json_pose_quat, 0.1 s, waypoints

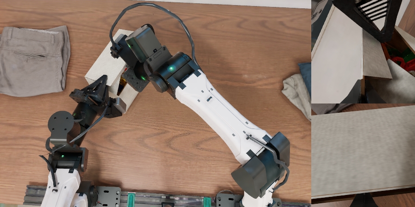R 358 131 233, 34 50 -80, 83 -56 1, 0. L 316 198 244, 94 -34 -8, -23 -43 -88, 3. Camera 48 39 921, 29 2 -96, 6 -100 0
{"right": {"position": [0.358, 0.131, 0.233], "rotation": [0.146, -0.836, -0.448, -0.282], "gripper": 0.000}, "left": {"position": [0.316, 0.198, 0.244], "rotation": [0.241, -0.557, 0.479, -0.634], "gripper": 0.003}}

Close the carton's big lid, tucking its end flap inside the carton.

{"right": {"position": [0.358, 0.130, 0.228], "rotation": [0.143, -0.840, -0.448, -0.271]}, "left": {"position": [0.317, 0.204, 0.244], "rotation": [0.258, -0.562, 0.471, -0.630], "gripper": 0.000}}
